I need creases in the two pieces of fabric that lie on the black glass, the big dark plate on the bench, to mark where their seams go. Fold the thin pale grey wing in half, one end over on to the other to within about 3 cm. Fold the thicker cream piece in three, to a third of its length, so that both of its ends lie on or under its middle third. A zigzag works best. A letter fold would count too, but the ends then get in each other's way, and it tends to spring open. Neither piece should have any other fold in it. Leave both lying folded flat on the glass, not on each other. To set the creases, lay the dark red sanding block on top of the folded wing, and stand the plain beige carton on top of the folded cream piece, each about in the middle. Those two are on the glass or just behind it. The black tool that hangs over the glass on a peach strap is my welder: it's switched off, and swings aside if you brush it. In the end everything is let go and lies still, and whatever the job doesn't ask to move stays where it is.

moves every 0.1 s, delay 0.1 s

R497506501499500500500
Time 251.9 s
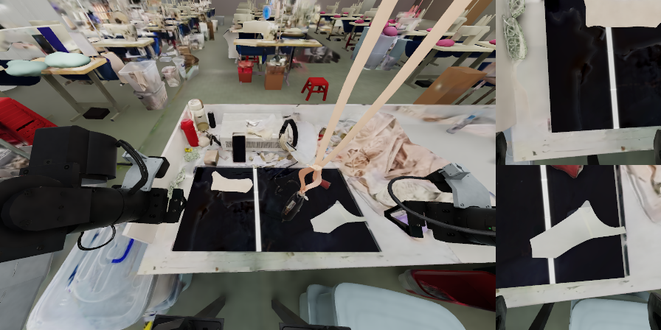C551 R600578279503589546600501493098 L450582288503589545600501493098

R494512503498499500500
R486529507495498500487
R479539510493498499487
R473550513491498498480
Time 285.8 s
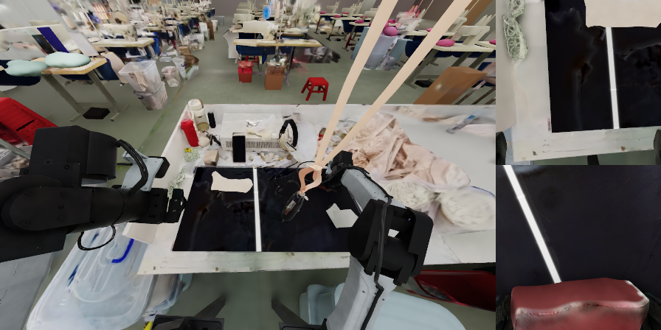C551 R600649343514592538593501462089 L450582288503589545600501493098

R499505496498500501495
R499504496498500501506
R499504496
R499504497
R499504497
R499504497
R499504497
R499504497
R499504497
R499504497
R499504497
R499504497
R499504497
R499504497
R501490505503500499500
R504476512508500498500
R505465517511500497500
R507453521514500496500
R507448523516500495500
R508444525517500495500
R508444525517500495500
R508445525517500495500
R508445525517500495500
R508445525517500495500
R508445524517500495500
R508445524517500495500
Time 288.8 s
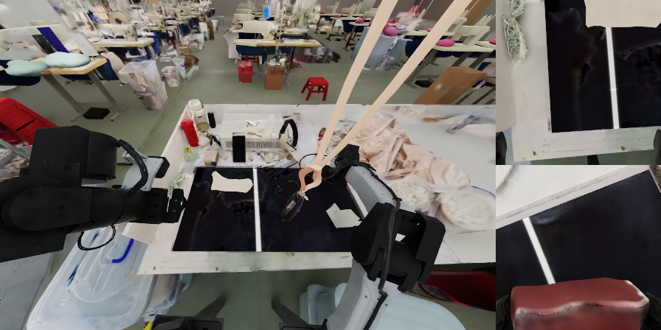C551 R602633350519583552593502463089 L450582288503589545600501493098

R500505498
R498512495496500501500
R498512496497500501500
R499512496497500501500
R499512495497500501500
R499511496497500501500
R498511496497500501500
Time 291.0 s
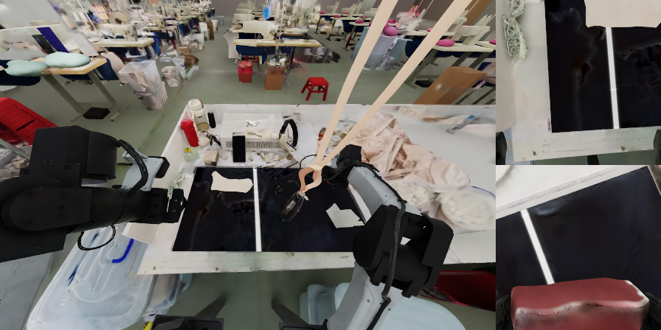C551 R601638341515588545595500467089 L450582288503589545600501493098

R515465448506482494500
R514467454508480493500
R511472460508479493500
R509477461507478494500
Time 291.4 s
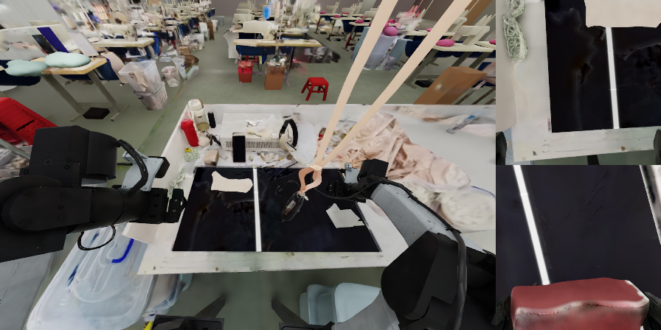C551 R606635319510589545599498483089 L450582288503589545600501493098

R508481462506478494500
R508484463506479495500
R505494471504482497500
R502502479502484498500
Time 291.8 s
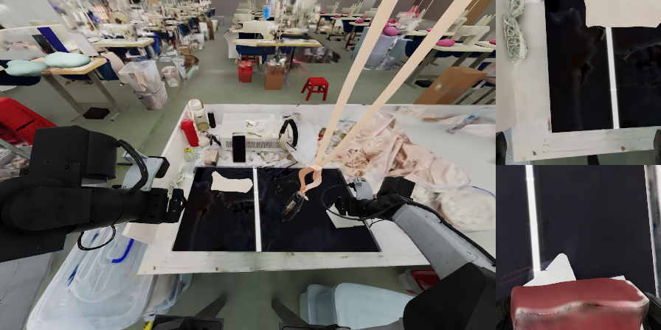C551 R610636305504589545600496498089 L450582288503589545600501493098

R499508491500488500500
R497512498499491502500
R497515502499495503500
R498518502498497504500
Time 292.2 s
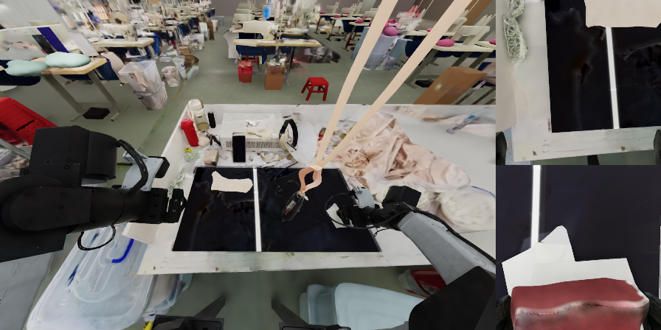C551 R609641303500591542600497505089 L450582288503589545600501493098

R499513503499498503500
R500509504499498502500
R501505505500498502500
R501503506
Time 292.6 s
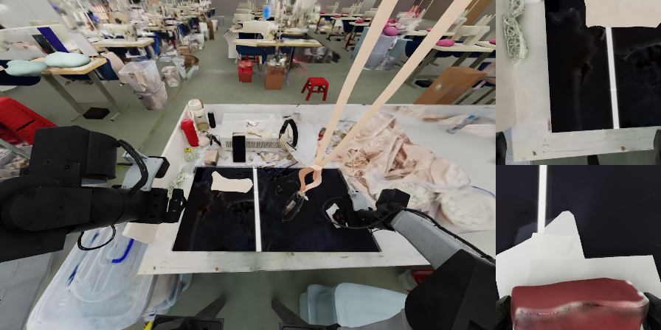C551 R609648302497593537600501506089 L450582288503589545600501493098

R502499507
R501500505501499501500
R501500505
R501499505
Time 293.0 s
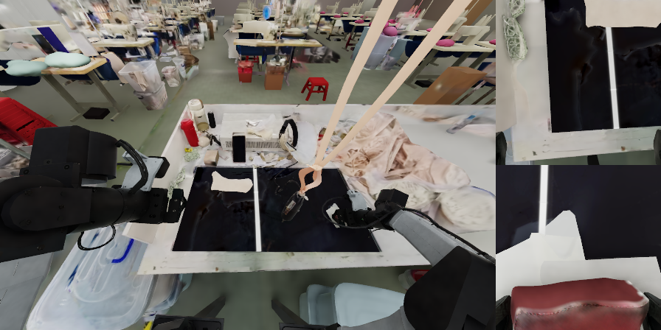C551 R609648303496593538600501506089 L450582288503589545600501493098

R501499504
R501499504
R501499504
R500500503
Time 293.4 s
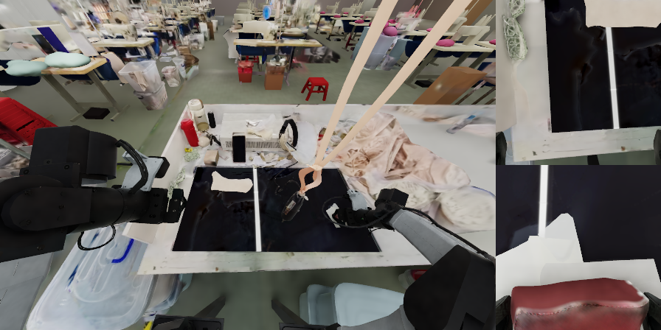C551 R609648303496592538600501506089 L450582288503589545600501493098

hold
hold
hold
hold
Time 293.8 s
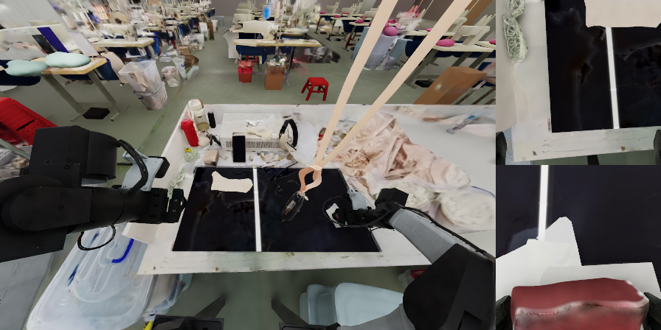C551 R609648303496592538600501507089 L450582288503589545600501493098

hold
hold
hold
hold
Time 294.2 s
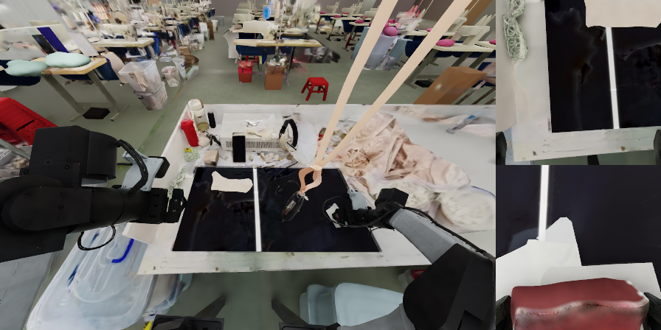C551 R609648304496592538600502507089 L450582288503589545600501493098

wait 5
R500499500500500500514 L501505505
R500499500500500500510 L501510510499499500500
R500493501502500499507 L502525523497497499489
R501487502503500497500 L503538536494495499489
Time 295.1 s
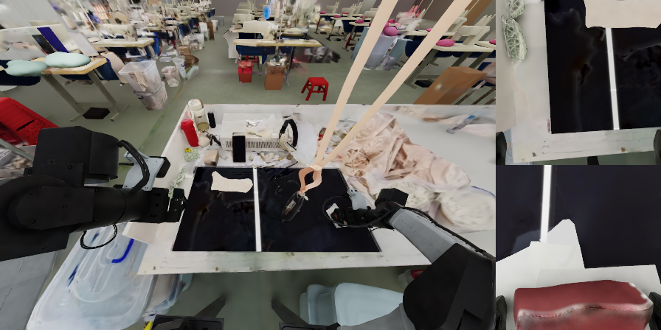C551 R609648304495592539600503507098 L451585291503590544600500493091

R501473504506500496500 L504551549493492499483
R501458506508501494500 L503555557493490500489
R502438503508501494500 L503556560495489500484
R502424500506501495500 L502555562496488500489
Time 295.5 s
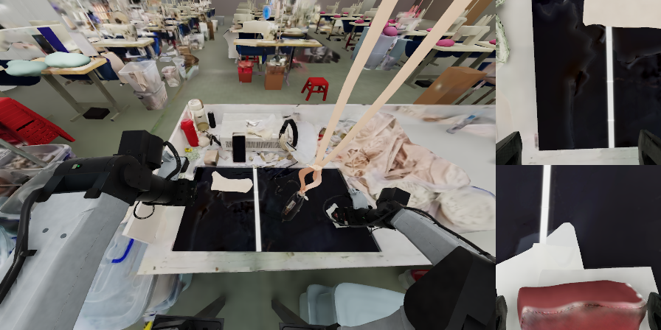C551 R609640304497591542600500508098 L454604307502594533600498500070

R502422481505501496500 L502555561496488500483
R498428462502501498500 L503553562496488500488
R493444443 L503549564497489500483
R494455439 L504547563498489501489
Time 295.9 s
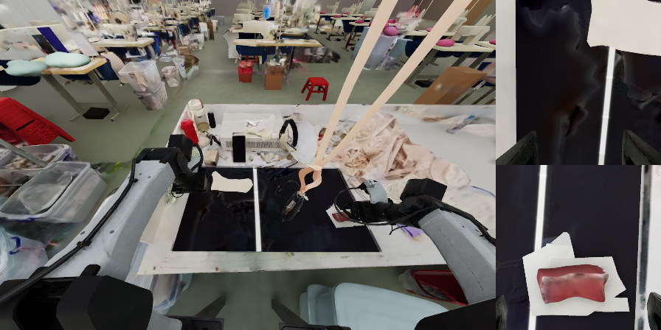C551 R610619296500589546600497506098 L455624326500597524600498509049

R493469451 L503545556497490501486
R490481463 L504544549496490501491
R490492477498498501500 L503533535496492500492
R491497486 L502523522496494500500
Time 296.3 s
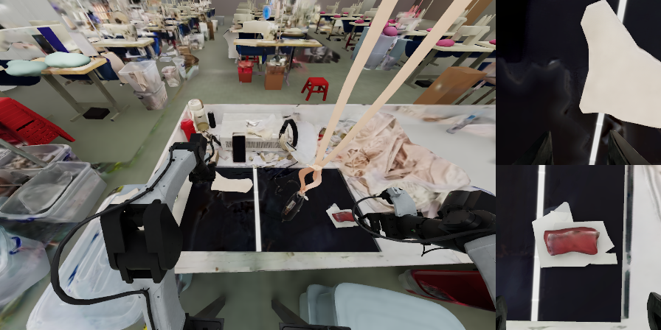C551 R609613287499589546600498506098 L457637342499597523599498516036

R494496490 L501512507496496501500
R496495492 L500505500497497501500
R497494493 L500504495496498501500
R498494493 L500505495496499501500
